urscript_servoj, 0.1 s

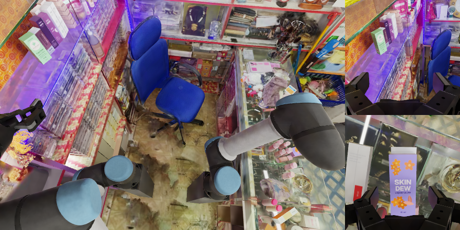R joints -256 -63 101 -128 -90 -7, 276 -805 124, 0 -1 -100, -94 -35 0, 67. L joints -156 -152 95 -97 -95 10, 46 396 743, 86 28 -43, 26 -96 -11, 85. Camera -135 6 1122, 46 3 -89, 11 -99 2
servoj([-4.4678, -1.0972, 1.7575, -2.2368, -1.5702, -0.1163]) # right
rq_move(53) # right
servoj([-2.7244, -2.6566, 1.6595, -1.6916, -1.6573, 0.1716]) # left
rq_move(0) # left

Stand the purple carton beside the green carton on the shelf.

servoj([-4.4680, -1.0333, 1.7897, -2.3283, -1.5703, -0.1167]) # right
rq_move(52) # right
